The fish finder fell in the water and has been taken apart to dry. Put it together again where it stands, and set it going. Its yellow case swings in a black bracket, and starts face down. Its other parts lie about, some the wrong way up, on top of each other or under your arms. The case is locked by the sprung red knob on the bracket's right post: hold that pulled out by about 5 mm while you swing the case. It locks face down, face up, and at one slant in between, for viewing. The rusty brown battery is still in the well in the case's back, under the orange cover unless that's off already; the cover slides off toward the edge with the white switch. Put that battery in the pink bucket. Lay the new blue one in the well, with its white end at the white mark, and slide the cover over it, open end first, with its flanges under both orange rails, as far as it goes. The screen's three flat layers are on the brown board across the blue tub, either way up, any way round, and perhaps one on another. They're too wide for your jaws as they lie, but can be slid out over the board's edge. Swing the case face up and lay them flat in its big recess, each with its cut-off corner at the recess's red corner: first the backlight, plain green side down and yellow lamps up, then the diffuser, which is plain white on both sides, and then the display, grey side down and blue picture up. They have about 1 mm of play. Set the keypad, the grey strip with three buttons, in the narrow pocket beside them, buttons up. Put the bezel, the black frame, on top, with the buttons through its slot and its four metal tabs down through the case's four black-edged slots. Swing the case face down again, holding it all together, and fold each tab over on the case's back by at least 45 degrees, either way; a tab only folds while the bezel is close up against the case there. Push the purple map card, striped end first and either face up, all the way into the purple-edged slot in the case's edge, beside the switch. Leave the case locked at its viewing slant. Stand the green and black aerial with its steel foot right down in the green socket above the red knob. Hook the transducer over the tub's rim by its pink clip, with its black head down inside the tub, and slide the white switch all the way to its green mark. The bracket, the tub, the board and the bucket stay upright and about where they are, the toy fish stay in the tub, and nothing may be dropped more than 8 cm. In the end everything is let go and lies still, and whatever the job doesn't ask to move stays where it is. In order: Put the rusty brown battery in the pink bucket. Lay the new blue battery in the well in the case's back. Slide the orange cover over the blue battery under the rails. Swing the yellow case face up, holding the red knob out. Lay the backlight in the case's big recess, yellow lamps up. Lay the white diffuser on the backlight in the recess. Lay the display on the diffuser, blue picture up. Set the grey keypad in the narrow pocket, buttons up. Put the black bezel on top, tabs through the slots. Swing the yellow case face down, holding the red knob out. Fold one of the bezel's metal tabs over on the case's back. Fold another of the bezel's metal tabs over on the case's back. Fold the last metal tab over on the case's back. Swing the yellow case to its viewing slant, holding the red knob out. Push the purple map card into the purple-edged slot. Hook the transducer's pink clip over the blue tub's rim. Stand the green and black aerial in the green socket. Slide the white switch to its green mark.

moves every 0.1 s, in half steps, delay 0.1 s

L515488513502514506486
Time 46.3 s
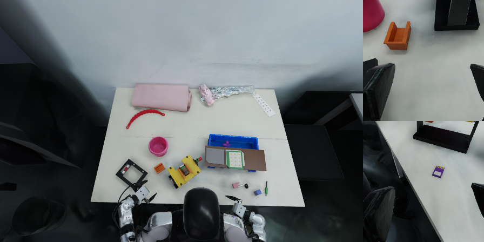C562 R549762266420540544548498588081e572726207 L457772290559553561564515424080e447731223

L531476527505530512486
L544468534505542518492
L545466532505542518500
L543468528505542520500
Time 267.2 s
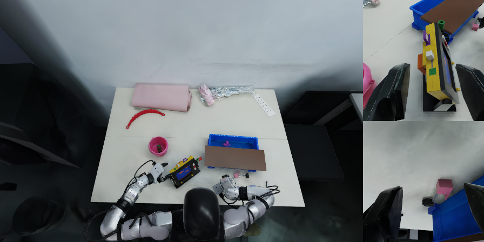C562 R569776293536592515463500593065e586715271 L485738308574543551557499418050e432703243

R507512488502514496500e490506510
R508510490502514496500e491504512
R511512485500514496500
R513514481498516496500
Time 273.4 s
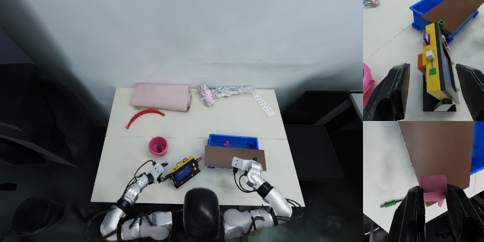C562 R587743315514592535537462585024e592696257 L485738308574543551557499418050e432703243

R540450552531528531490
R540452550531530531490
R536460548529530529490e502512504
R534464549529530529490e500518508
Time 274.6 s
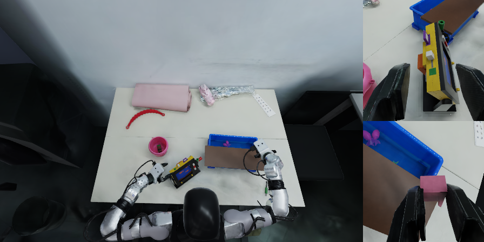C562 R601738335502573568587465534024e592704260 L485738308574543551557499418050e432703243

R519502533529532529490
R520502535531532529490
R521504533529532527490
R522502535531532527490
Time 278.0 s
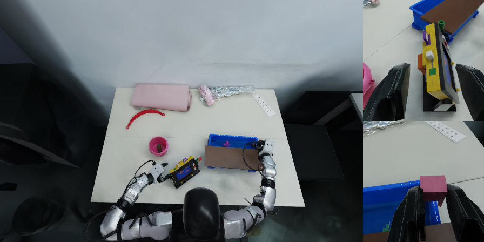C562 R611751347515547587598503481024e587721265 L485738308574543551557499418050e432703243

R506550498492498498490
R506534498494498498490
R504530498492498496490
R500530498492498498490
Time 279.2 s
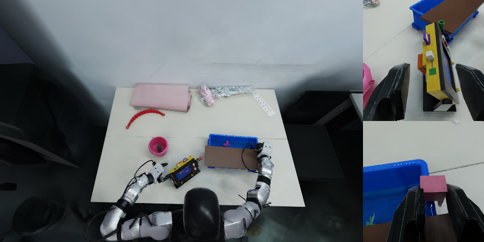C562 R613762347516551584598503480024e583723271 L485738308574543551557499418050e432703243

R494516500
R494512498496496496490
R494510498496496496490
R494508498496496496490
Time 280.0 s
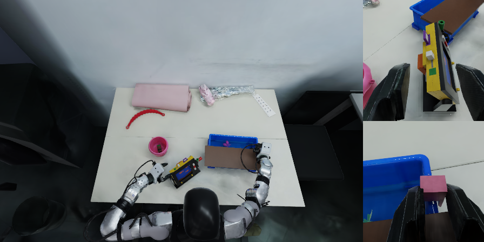C562 R613763347516552584598502481024e582723272 L485738308574543551557499418050e432703243

hold
hold
hold
R499494488500500502532
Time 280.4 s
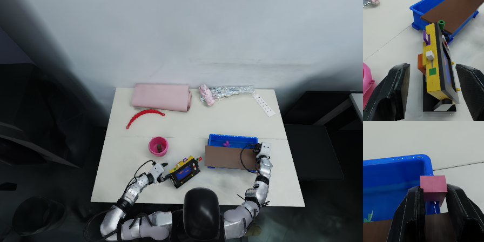C562 R612763347515552584598501482024e583724270 L485738308574543551557499418050e432703243

R497488478500500500532
R492474464500500502527
R482466459498498506508
R486464447484496511500
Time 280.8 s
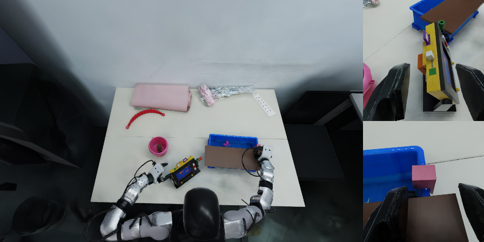C562 R613762340516555582598498482055e587722263 L485738308574543551557499418050e432703243

R496452448478494511500
R508456446470494511500
R509470442465494514500
R511482437462494512500
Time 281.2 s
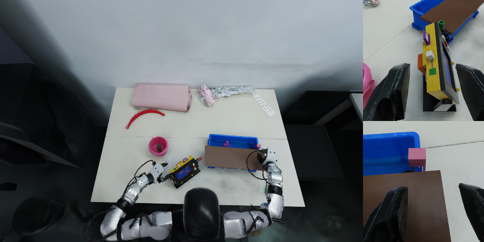C562 R614754329510571570599500487055e592714257 L485738308574543551557499418050e432703243

R513492433460496512500
R515512421456500508500
R514524415454502506500
R512534411456504504500
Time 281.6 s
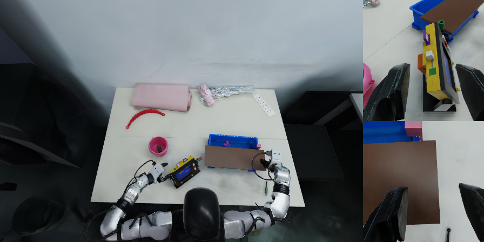C562 R615755318504585553599503489055e593708257 L485738308574543551557499418050e432703243

R508538414460504504500
R507528438472504503500
R505530442472506503500
R507538438470508503500
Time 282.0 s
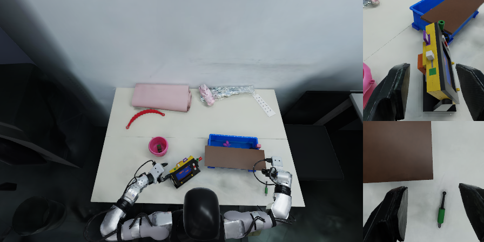C562 R615761307502594535599503487055e593707256 L485738308574543551557499418050e432703243

R510534446474508501500
R510540448474510503500
R512544449474512503500
R512544451474512503500
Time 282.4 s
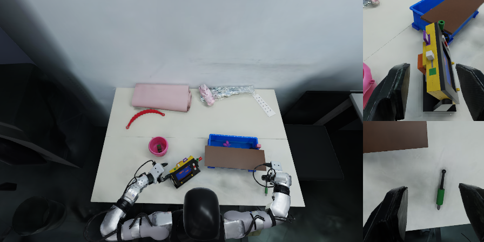C562 R616768298501598519598503483055e593708257 L485738308574543551557499418050e432703243

R512528463484508501500
R513524469486508499500
R511522473488508501500
R511524473488508499500
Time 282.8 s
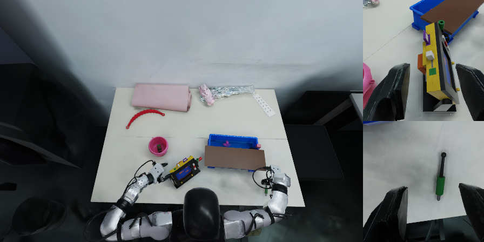C562 R617773293500600509598502478055e592711260 L485738308574543551557499418050e432703243

R511520475488508501500
R509518480490506500500
R509516482490506498500
R509514482492504498500
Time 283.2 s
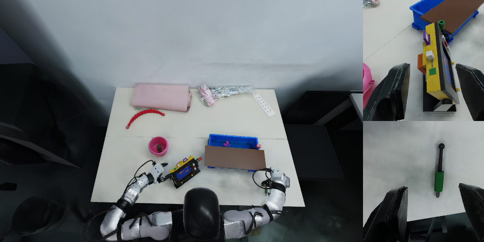C562 R617776290500600505597502475055e591713261 L485738308574543551557499418050e432703243

R507512486494504498500
R509512484494504498500
R507510486494504498500
R508506490
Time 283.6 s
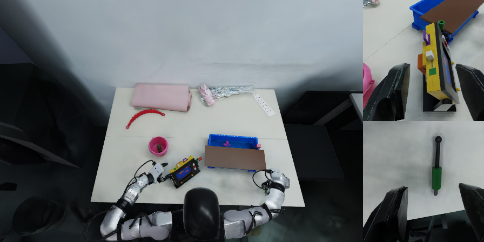C562 R618778289499600501596501474055e591714262 L485738308574543551557499418050e432703243

R508504492
R506504494
R504504494
R504502494
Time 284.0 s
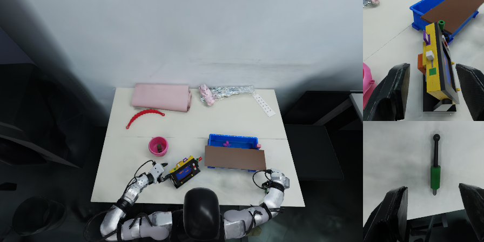C562 R618778288500600501596501473055e590714263 L485738308574543551557499418050e432703243

R504502494
R504502496
R504500498
hold
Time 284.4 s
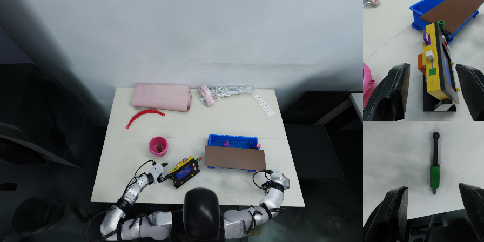C562 R619778288500600500596500473055e590714263 L485738308574543551557499418050e432703243

hold
hold
R504518498500498500494
R510538496500496500494
R510546496500498500487
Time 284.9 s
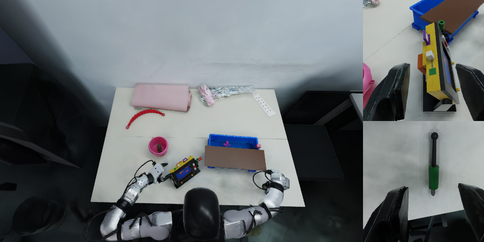C562 R618781288499600501597501474050e589716265 L485738308574543551557499418050e432703243

R512538493500500498487
R516522489498502496487
R514514489498500496487
R510506492498500498487
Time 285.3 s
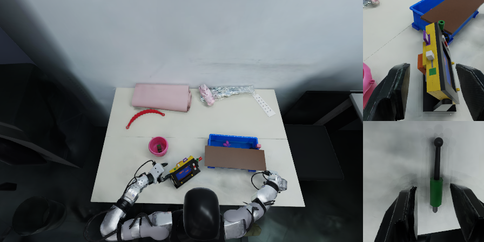C562 R619787288499600502597501474031e585720269 L485738308574543551557499418050e432703243

R508502494498500498487
R504500496496500498487
R502500498496498500488
R502500498498498500490
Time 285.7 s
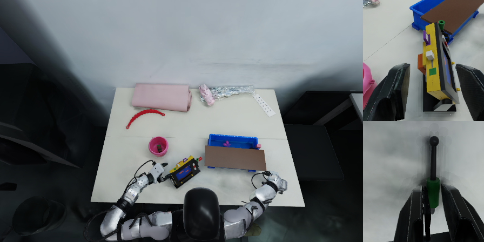C562 R619787288500600502597501474013e584721270 L485738308574543551557499418050e432703243

R504500496498500500492
R504500498498500500493
R502502498498500500495
R498472498500500500495
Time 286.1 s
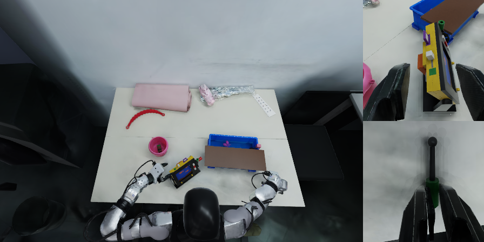C562 R620787287500600502597500474012e587719267 L485738308574543551557499418050e432703243

R494442500502498500504
R466436512512494499500e563440395
R425446533526486503500
R403464562534482510500
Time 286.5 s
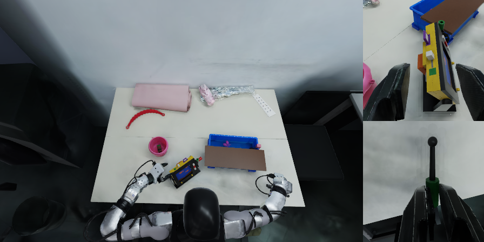C562 R619780283505600501597496477012e592713257 L485738308574543551557499418050e432703243

R415454564538482506500
R419448566542482502500
R429450561540484502500
R423446569544484504500
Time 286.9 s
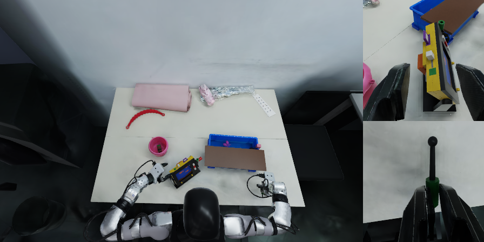C562 R607775287503599515599499485012e595708246 L485738308574543551557499418050e432703243

R421444570544484502500
R431448559540486502500
R429444565542486504500e499516468
R429442561544486504500e496530466
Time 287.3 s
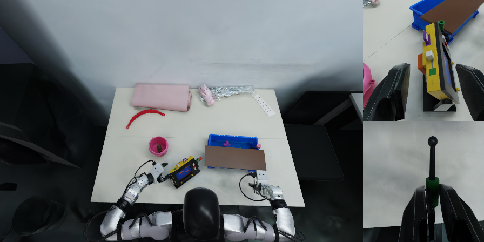C562 R596770293501594533600501493012e595706240 L485738308574543551557499418050e432703243

R440452545536488504500
R446452540536486502500
R438452545540484504500
R450460536532488505500
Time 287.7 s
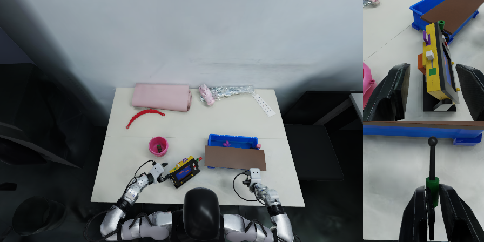C562 R582764299492585552600507503012e594712235 L485738308574543551557499418050e432703243

R450458536534488504500
R442458537536486506500
R451464530530488505500
R451462530532488505500
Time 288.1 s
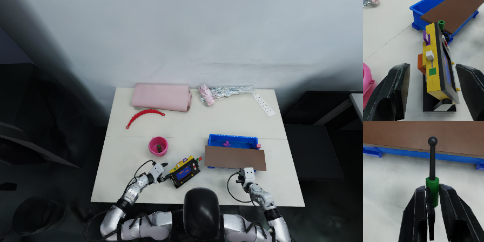C562 R574760303486576563599510511012e593716233 L485738308574543551557499418050e432703243

R441462531534486508500
R426458537543484512500
R424456537543482512500
R449468524530488507500
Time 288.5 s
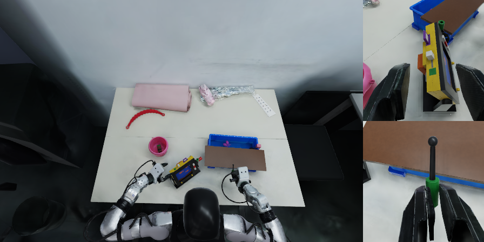C562 R562754309475560576597513522012e591722232 L485738308574543551557499418050e432703243

R449468522528486507500
R439466525532486509500
R449468520528488507500
R445470518528488507500
